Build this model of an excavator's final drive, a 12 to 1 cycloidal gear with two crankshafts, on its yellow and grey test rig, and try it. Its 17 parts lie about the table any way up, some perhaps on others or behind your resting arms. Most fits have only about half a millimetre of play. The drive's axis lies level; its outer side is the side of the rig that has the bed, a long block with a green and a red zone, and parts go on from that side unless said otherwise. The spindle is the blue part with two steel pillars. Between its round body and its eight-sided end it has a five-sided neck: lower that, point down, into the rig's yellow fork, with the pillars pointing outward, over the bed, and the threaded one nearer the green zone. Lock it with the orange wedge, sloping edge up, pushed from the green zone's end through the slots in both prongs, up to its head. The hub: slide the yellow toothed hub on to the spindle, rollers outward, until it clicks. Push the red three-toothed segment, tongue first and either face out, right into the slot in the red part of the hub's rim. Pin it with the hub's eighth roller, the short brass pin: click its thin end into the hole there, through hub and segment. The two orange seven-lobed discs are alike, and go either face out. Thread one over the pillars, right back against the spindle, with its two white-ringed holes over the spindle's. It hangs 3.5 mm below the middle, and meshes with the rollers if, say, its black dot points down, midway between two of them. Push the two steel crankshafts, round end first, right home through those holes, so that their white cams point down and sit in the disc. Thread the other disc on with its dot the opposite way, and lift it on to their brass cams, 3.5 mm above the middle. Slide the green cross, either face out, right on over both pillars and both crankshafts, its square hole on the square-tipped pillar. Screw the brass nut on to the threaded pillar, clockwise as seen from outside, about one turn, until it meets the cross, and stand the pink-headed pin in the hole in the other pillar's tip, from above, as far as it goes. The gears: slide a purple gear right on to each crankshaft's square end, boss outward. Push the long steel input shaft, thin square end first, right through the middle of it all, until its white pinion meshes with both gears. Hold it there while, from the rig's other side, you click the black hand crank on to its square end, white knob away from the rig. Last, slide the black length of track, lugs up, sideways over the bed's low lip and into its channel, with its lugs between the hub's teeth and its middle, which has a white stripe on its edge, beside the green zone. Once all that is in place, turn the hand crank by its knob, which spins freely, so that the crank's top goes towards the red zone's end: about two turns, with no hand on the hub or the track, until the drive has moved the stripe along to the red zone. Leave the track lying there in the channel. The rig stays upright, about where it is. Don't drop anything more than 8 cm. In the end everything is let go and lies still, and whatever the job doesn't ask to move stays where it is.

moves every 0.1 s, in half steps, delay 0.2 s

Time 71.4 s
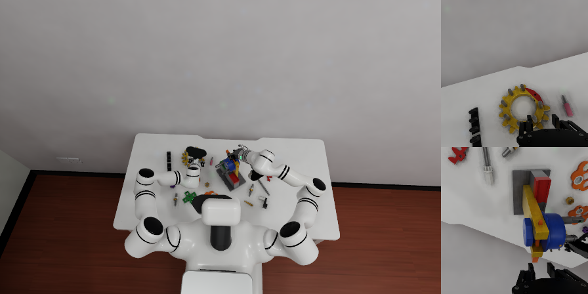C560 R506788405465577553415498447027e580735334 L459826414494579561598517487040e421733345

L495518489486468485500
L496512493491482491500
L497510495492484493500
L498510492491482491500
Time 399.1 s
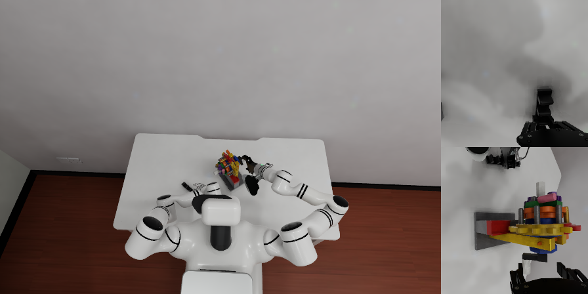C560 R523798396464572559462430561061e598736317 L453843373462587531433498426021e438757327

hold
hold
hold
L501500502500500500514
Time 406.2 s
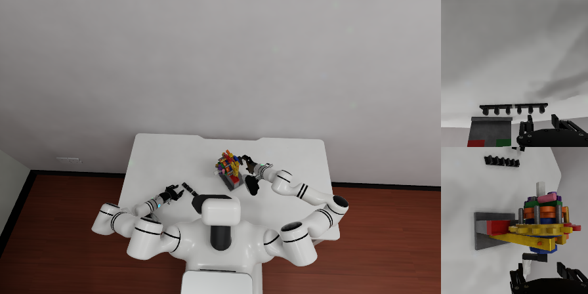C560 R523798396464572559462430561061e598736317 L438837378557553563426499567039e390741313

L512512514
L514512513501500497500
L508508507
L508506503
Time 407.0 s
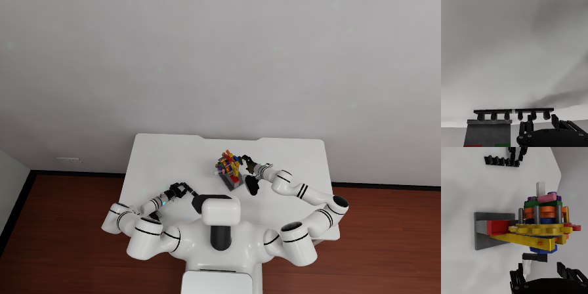C560 R523798396464572559462430561061e598736317 L442841382557551564425500567039e396746316

L506504504
L503502501500502500495
L500502500500502500495
L500500500500500500463
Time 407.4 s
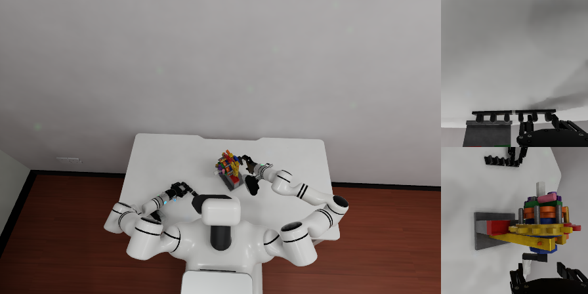C560 R523798396464572559462430561061e598736317 L443841383558551564426500567037e397747316

L500500500500500500465
L497500499500500500466
L496500500501500502466
hold
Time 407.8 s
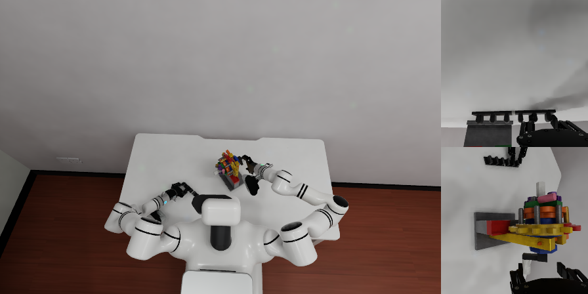C560 R523798396464572559462430561061e598736317 L443841383558551564426500567035e397747316

L498502501
hold
hold
hold
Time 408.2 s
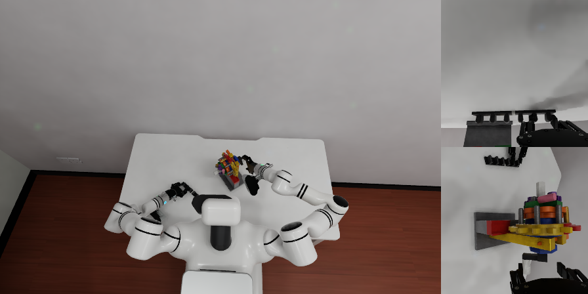C560 R523798396464572559462430561061e598736317 L443841383558551564426500567035e397747316

hold
L500490500
L499478498
L498458501
L498442505
L496460506
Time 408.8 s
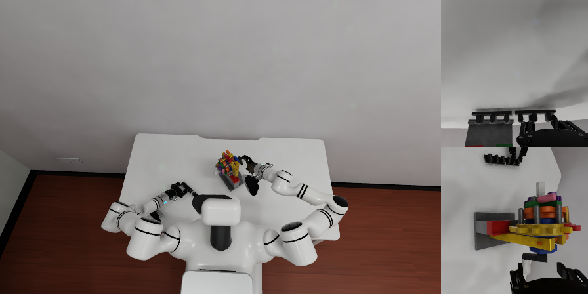C560 R523798396464572559462430561061e598736317 L443838382558552563426499568035e394744316

L496484506
L502496504
L502494504
L502494504
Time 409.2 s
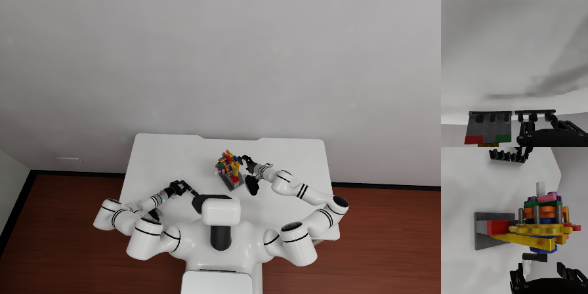C560 R523798396464572559462430561061e598736317 L443833383557552564426499567035e390739317

L502494504
L502496504
hold
hold
hold
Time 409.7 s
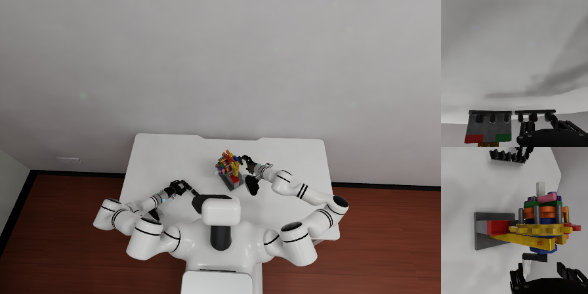C560 R523798396464572559462430561061e598736317 L443833383558551564426499567035e390738317

hold
L525490514500504500490
L549480526500510500490
L559474533499512498490
L555476533500512500490
L557478532501514502490
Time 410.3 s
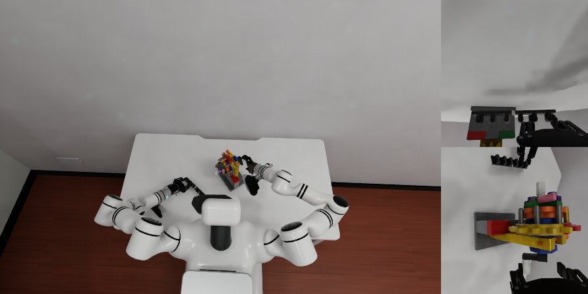C560 R523798396464572559462430561061e598736317 L451829388561551561429500571035e392736322

L557480529498512501490
L561480527498512501490
L561480527500514500490
L559480528500514500490
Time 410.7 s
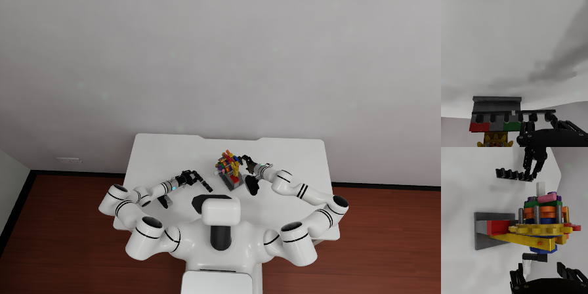C560 R523798396464572559462430561061e598736317 L461825394565551556435500576035e396733330

L559480528501514502490
L561478527501514502490
L555482524501512502490
L534490514501508502490
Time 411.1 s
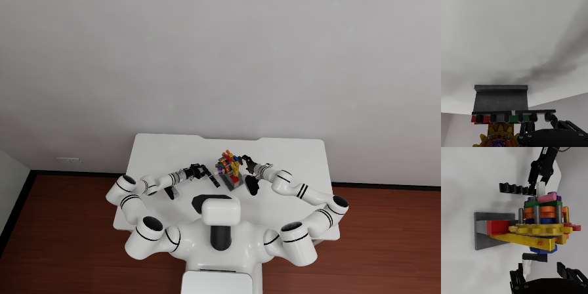C560 R523798396464572559462430561061e598736317 L474820401570551549442500582035e404729338

L528496511
L526500511498504501490
L529498512500506500490
L524498508501506502490
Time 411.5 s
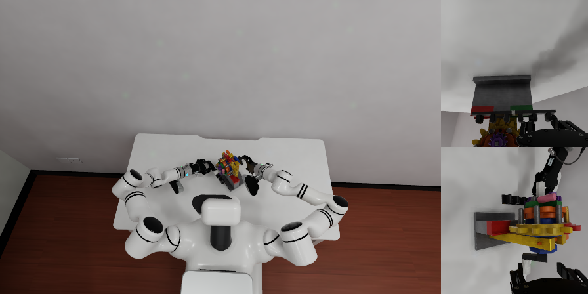C560 R523798396464572559462430561061e598736317 L480817405572551547445501584035e409728342

L517500503
L513504503
L511506503
L513506504
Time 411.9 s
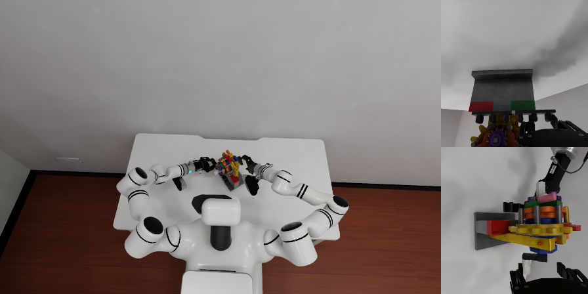C560 R523798396464572559462430561061e598736317 L484817407573551546447500585035e413728344

L512506505
L513506503
L510506502
L504506498
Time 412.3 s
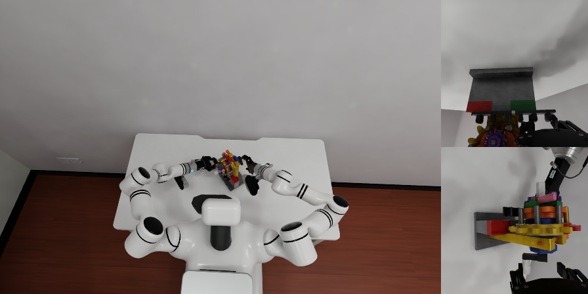C560 R523798396464572559462430561061e598736317 L487817408573551545447500585035e415729344

L501504497
L499504498
L499504498
L498504496
L501502497
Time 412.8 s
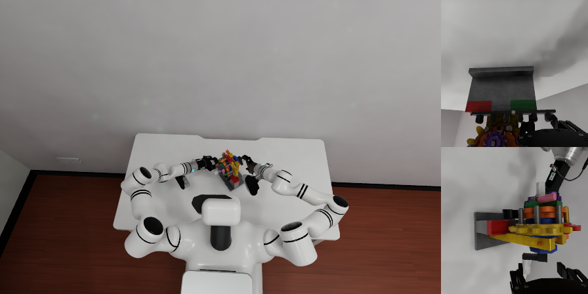C560 R523798396464572559462430561061e598736317 L487817409573552545447500585035e416729345

hold
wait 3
L504500503
L509500504
L512500505
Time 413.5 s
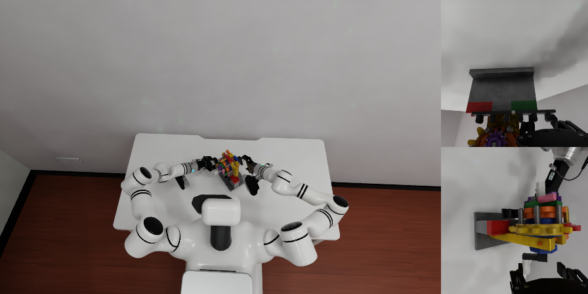C560 R523798396464572559462430561061e598736317 L487818408573552545447500585035e416729345

L510500506
L508502507499500503490
L507502505
L509500504
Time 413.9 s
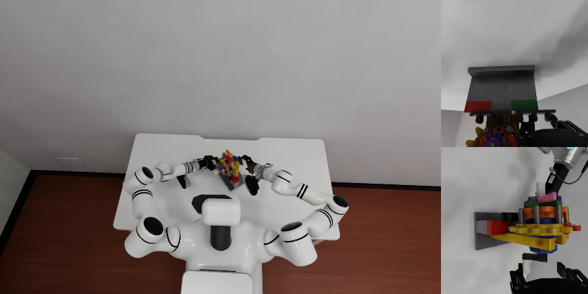C560 R523798396464572559462430561061e598736317 L489818410572552545447500585035e418729345

L506502504
L504502503
hold
hold
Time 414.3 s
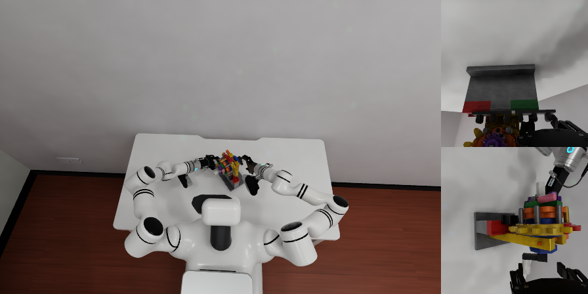C560 R523798396464572559462430561061e598736317 L490818410572553545447500585035e419729346

hold
L503500501
L505500502
L506500504
L506500504
L506500504
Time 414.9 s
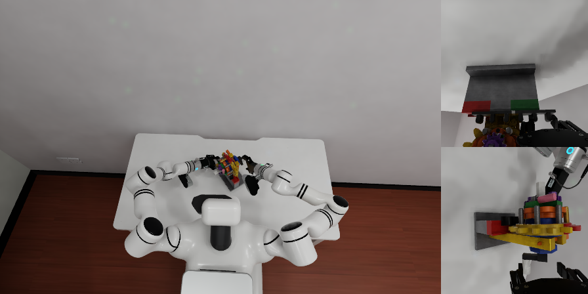C560 R523798396464572559462430561061e598736317 L491818411572553545447500585035e420729346

L505500504
L502500504
hold
hold
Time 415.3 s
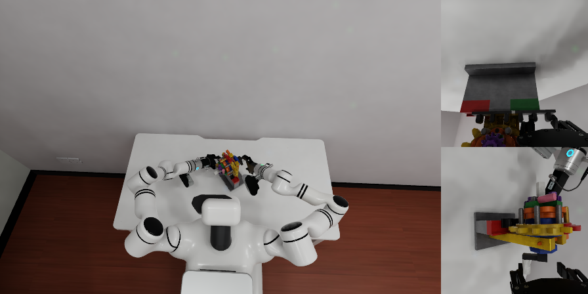C560 R523798396464572559462430561061e598736317 L492818411572553545447500585035e421730346

hold
L505500502
L509500504
L510500506
L508500507
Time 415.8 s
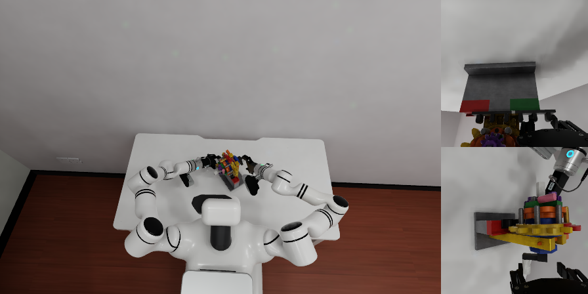C560 R523798396464572559462430561061e598736317 L493818412572553545447500585035e422730346

L506502504
L503504501
hold
hold
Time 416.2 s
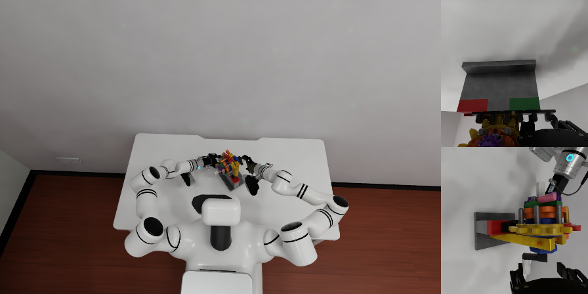C560 R523798396464572559462430561061e598736317 L494819413572553545447500585035e423730346

hold
hold
L500500500499500498514
L500500500499500498510
L500502500500500500509
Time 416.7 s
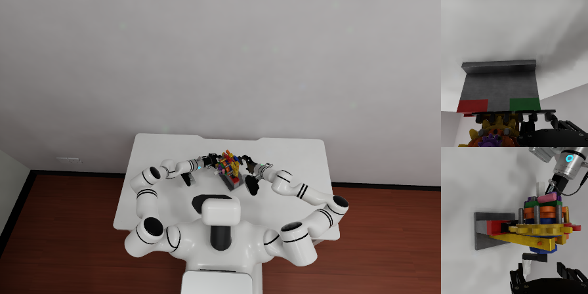C560 R523798396464572559462430561061e598736317 L494818413572553545447500585035e424731346

hold
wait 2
L496498497
L493494495
L489490497
